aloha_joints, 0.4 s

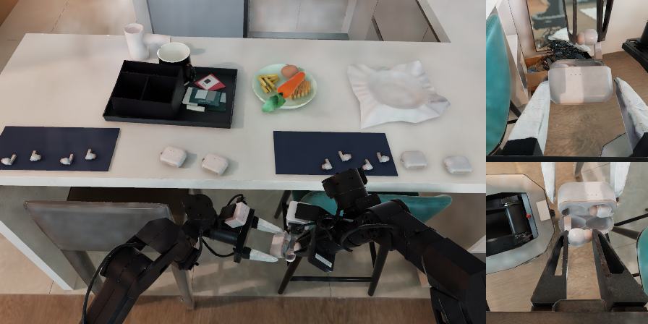R joints 23 118 -87 40 28 -48, 336 -100 42, 11 54 -84, 98 -22 -1, 23. L joints -29 154 -73 -83 -72 -7, 357 -53 8, -21 -98 -2, -98 21 0, 60. Camera 5 15 751, 61 2 -79, 6 -100 2
[-0.512, 2.680, -1.280, -1.448, -1.260, -0.117, 0.59, 0.410, 2.053, -1.523, 0.701, 0.483, -0.836, 0.23]

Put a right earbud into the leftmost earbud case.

[-0.512, 2.680, -1.280, -1.448, -1.260, -0.117, 0.19, 0.433, 2.073, -1.508, 0.661, 0.478, -0.810, 0.00]
